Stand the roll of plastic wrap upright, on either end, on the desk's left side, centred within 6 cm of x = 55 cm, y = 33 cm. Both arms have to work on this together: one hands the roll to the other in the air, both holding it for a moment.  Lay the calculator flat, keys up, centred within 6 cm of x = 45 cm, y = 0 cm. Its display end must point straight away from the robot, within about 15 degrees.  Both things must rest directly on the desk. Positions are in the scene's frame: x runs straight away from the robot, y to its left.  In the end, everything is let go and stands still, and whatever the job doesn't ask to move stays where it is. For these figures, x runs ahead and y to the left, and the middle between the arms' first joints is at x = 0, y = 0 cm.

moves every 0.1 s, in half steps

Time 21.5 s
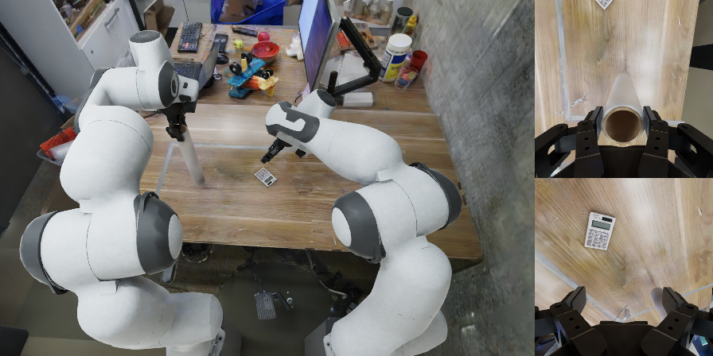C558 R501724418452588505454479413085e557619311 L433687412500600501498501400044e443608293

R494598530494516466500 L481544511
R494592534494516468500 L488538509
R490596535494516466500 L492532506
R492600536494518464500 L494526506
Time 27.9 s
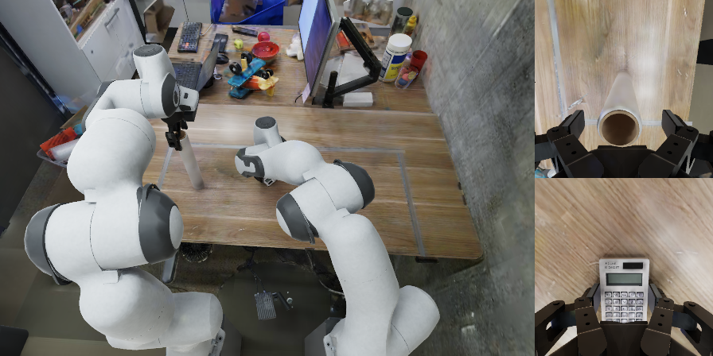C558 R500771424500600500429500430052e534645330 L430696414499600500496500400085e443609296

R502458498 L500438498
R500436498 L500400498
R498432496 L500394496
R498436492 L502408492
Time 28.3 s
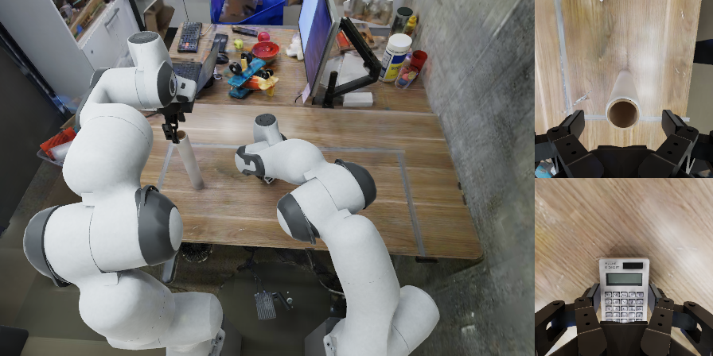C558 R500767426500600502429501430052e534644329 L430686415499600501496501400085e443609295

R499448488 L501434490
R501460486 L501458490
R503468484 L501468490
R503472484 L502470492
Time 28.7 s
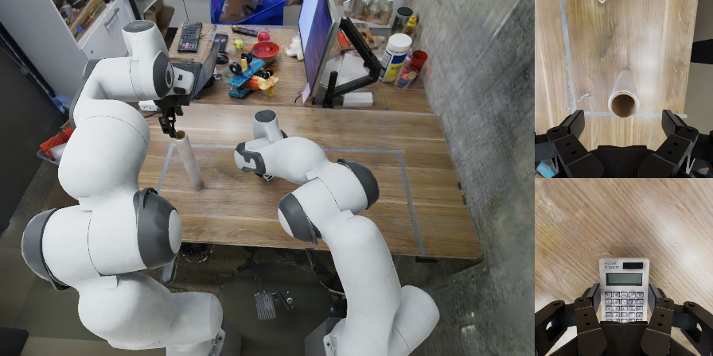C558 R500764426500600502429501430052e535642328 L430681414499600502496501400085e443609294

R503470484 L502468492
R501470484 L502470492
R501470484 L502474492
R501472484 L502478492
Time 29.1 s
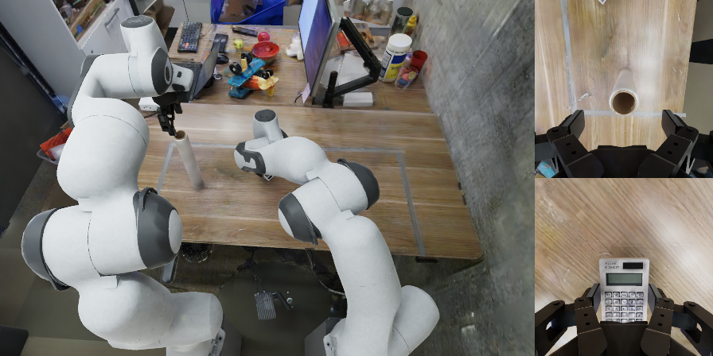C558 R500763426500600502429501430052e535642328 L430679415499600502496501400085e443609294

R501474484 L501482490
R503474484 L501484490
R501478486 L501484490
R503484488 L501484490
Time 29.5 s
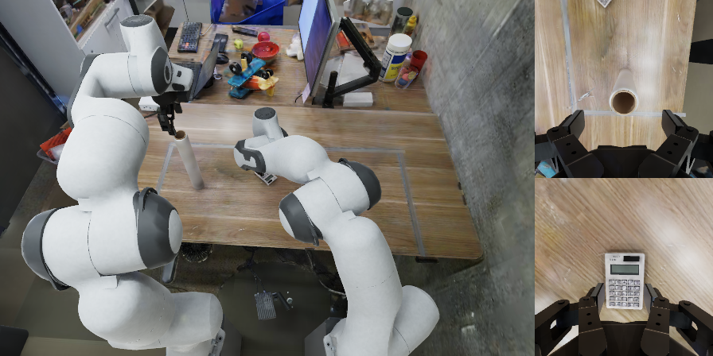C558 R499761426500600501429501430039e535641327 L430678414499600501496501400085e443609294

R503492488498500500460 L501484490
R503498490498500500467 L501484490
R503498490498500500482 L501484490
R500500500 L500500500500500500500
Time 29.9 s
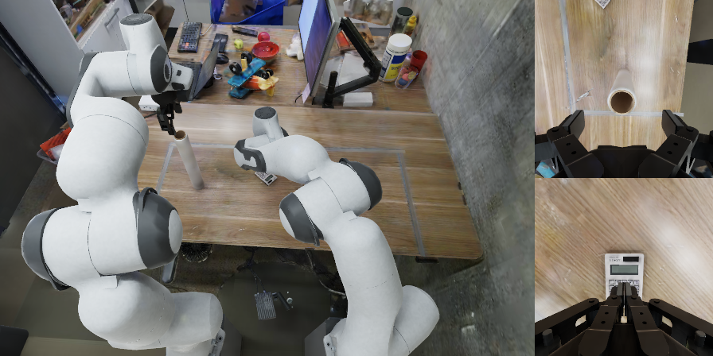C558 R500760425500600501429500430001e535640327 L430677414499600501496500400085e443609294

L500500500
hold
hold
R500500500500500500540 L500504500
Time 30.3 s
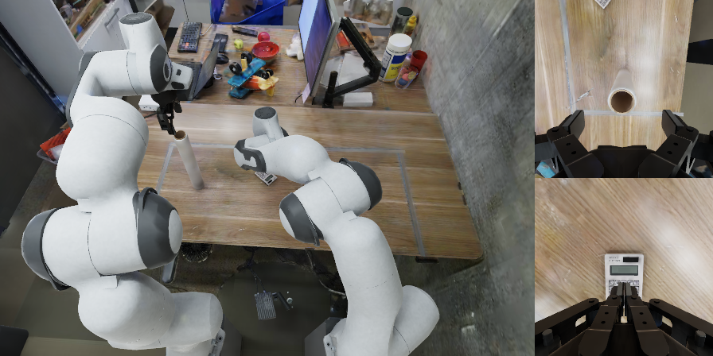C558 R500760425500600500429500430001e535640327 L430677414499600501496500400085e443609294

R500500502500500500540 L500504500
R500500502500500500540
R500500502500500500540
R500500502500500500540
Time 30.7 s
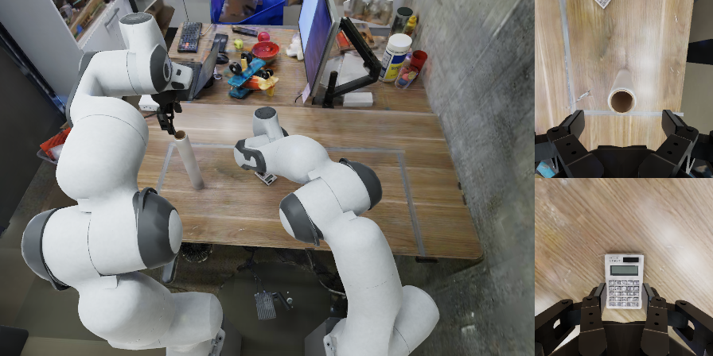C558 R500760425500600500429500430046e535640327 L430677414499600501496500400085e443609294

R498500502500500500540
R498500502500500500533
R498500502500500500521
R498500502500500500508
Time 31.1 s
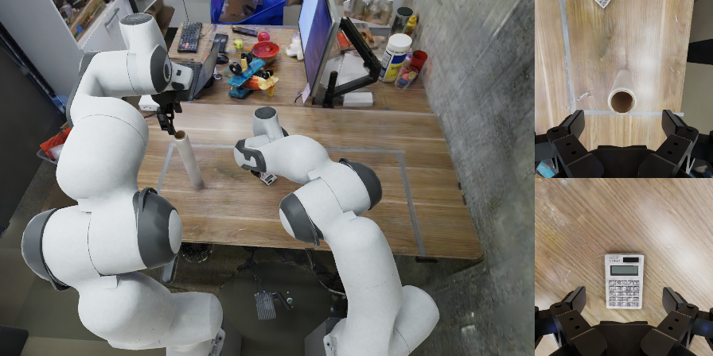C558 R500760425500600500429500430085e535640327 L430677414499600501496501400085e443609294

hold
hold
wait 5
R500514500
R498526502498502500500
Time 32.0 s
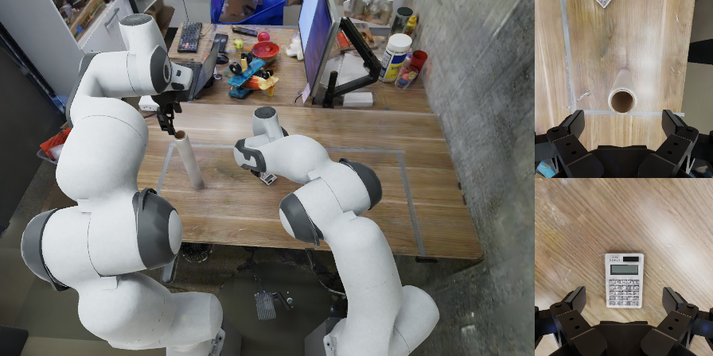C558 R500760425500600500429500430085e535641327 L430677414499600501496501400085e443608294

R498540502
R498548504
R494548506
R493544510
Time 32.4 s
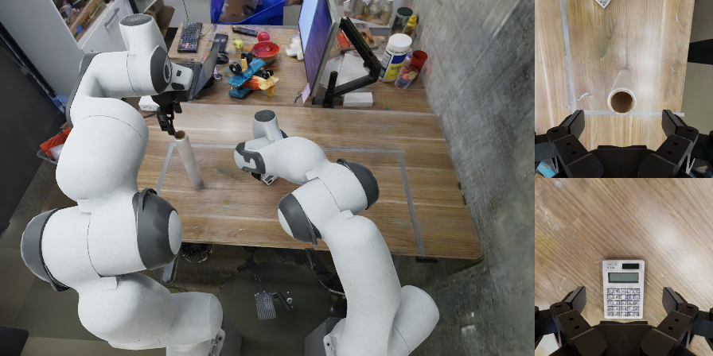C558 R500765424502600498428500430085e535643328 L430677414499600501496501400085e443608294

R491538513
R489528515
R489526513504500506500
R489526513504500506500
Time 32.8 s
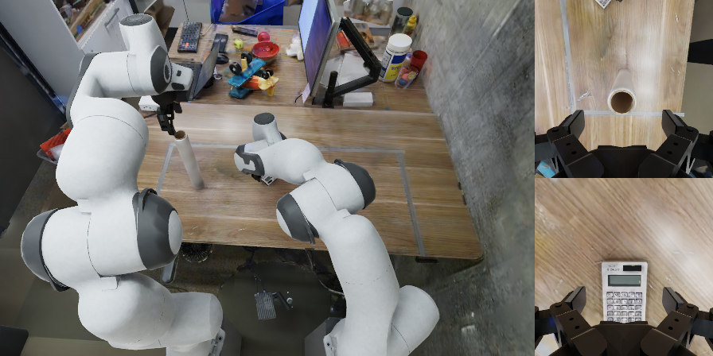C558 R500768424502600498428501430085e534645329 L430677414499600501496501400085e443608294

R489528511502500506500
R491526511
R491522511
R491518513502500506500
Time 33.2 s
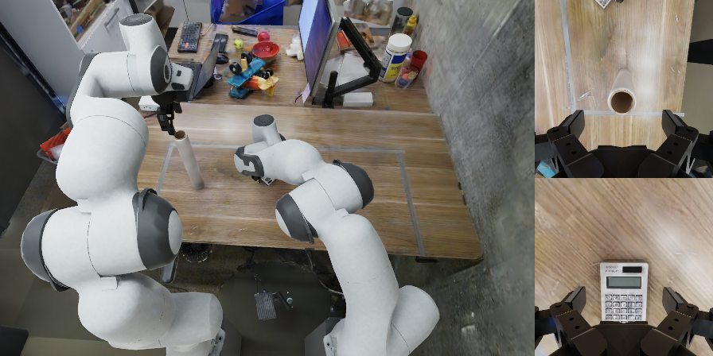C558 R500770424503600499429501430085e533646330 L430677414499600501496501400085e443608294

R491514513502502506500
R491512511502502506500
R491512511502502506500
R491512511502500506500
R491512511502500506500
R491512511502500506500
R491512511502500506500
R491512511502500506500
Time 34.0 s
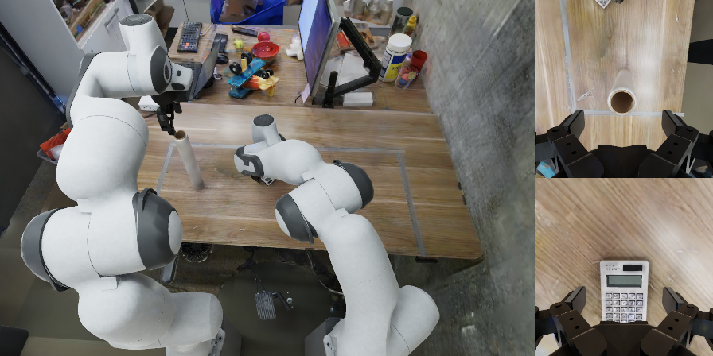C558 R500770425502600499428501430085e533646330 L430677414499600501496501400085e443608294

R492512508
R496510506
R496504502
hold
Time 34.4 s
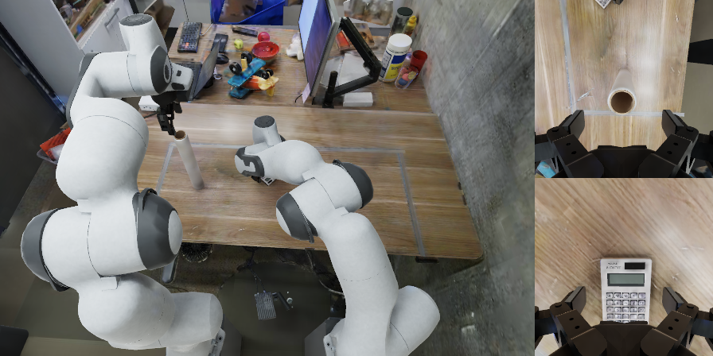C558 R500772426501600500428501430085e534647331 L430677414499600501496501400085e443608294

R496498500
R496498500
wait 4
R498500498500500502460
R498500498500500502460
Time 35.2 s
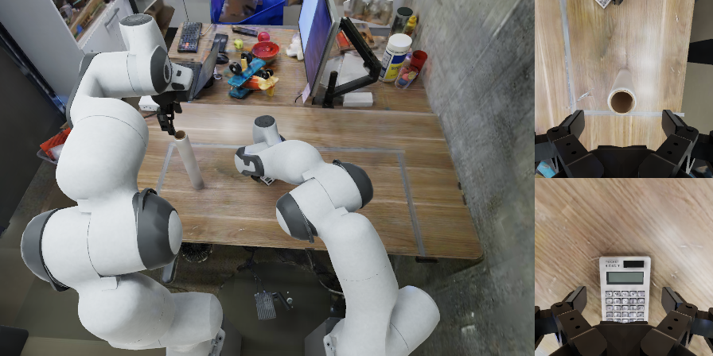C558 R499772426500600500428500431075e534647331 L430677414499600501496501400085e443608294

R500500498500498502460
R500500498500498500460
R500500498500498500460
R502502496500498500460
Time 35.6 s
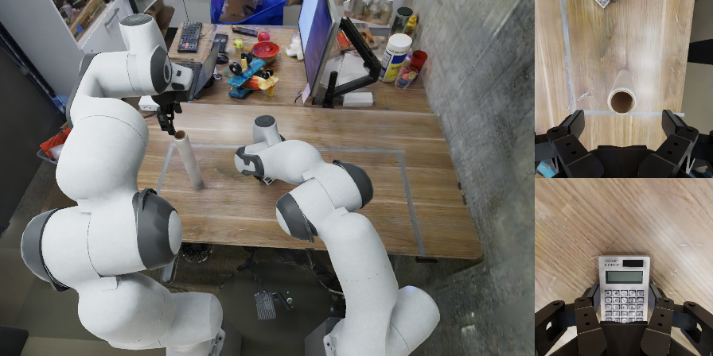C558 R499772426500600500428500431052e534647331 L430677414499600501496501400085e443608294

R502500496500498500460
hold
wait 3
R502492496
R502484496
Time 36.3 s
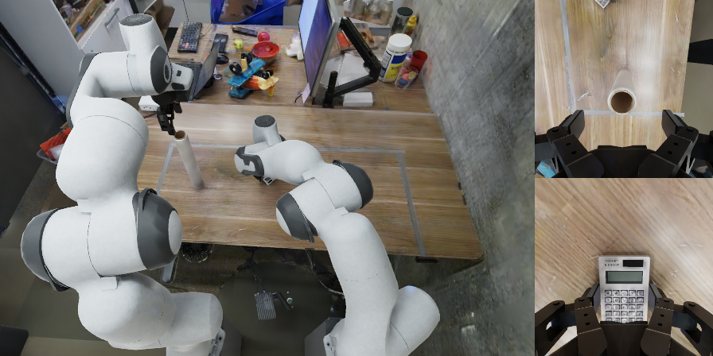C558 R499772426500600500428500430052e534647331 L430677414499600501496501400085e443608294

R502466496
R502446496
R502434496
R504430494
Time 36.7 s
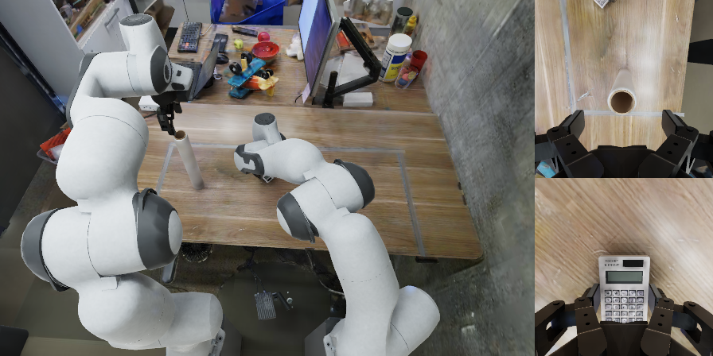C558 R498768427499600501428500430052e534646330 L430677414499600501496501400085e443608294

R507444490
R511460487
R513476485
R515484485496500496490
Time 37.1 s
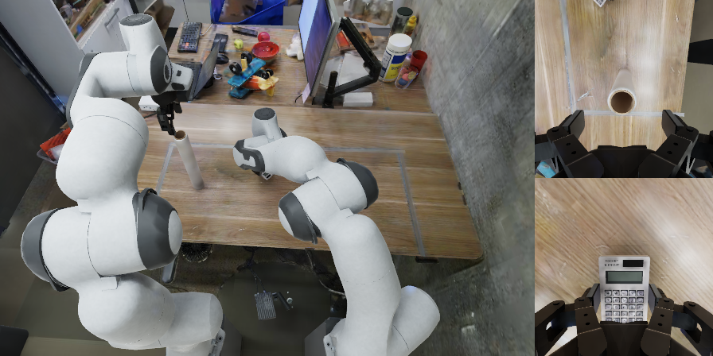C558 R497763428498600501428499430052e535644329 L430677414499600501496501400085e443608294

R513486487
R511488487
R511486489
R511486489
R511486489
R511486489
R511486489
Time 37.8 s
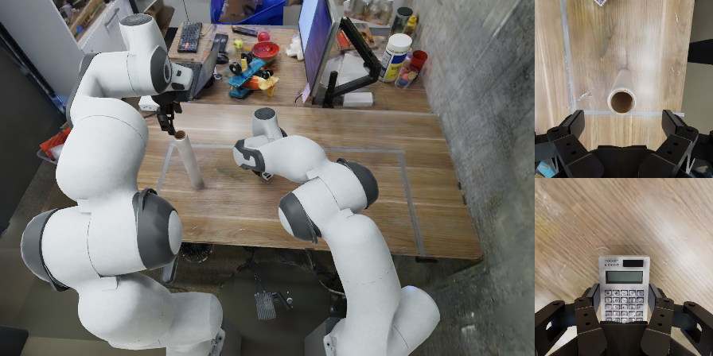C558 R498763427498600500428499430052e535643329 L430677414499600501496501400085e443608294

R511486489
R509488489
R508490492
R506496494
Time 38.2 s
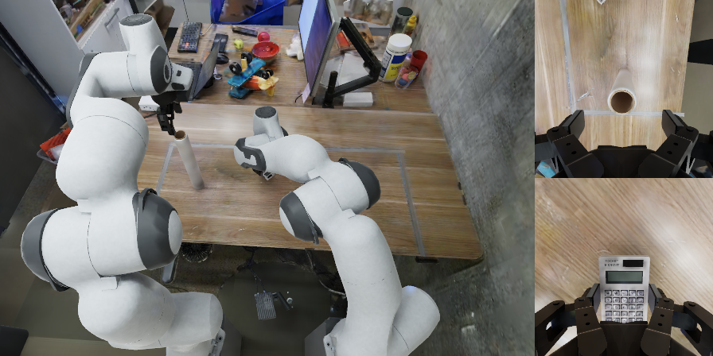C558 R499762426499600499428499431052e536642328 L430677414499600501496501400085e443608294

R504500496
R502502496
R502502498
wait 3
R502500496502490496490
R502500492502482496490
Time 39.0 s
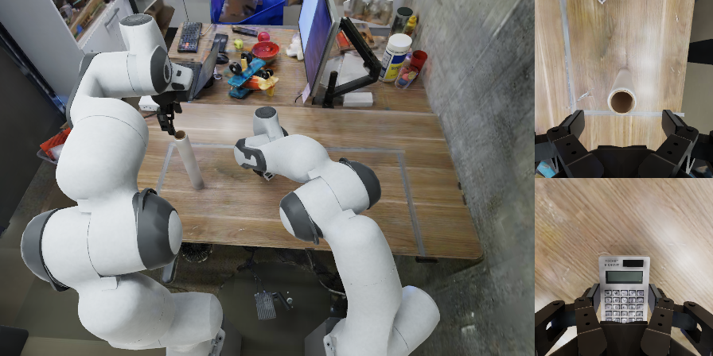C558 R499762426500600499430499429052e536642328 L430677414499600501496501400085e443608294

R503500484502468498490
R505500476500458500490
R506498470500452502490
R506498466502448502490
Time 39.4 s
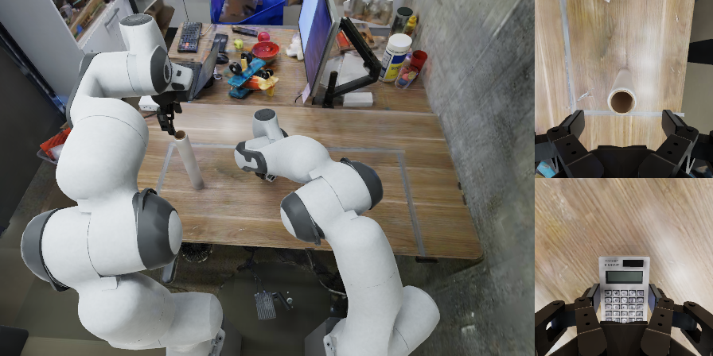C558 R501762423502600499447500415052e536640327 L430677414499600501496501400085e443608294

R506498464502446504490
R508498464502446504490
R508496464502446504490
R508496464502446504490
